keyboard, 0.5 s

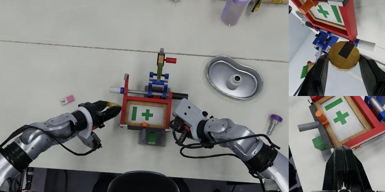R 73 830 172, -68 68 27, 51 18 84, 0. L -84 797 213, 66 57 48, -75 50 43, 41. Camera 925, 0 96 29, 100 0 0

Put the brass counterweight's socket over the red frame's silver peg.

L> d8 r9 w14 i11 e16 j7 x41
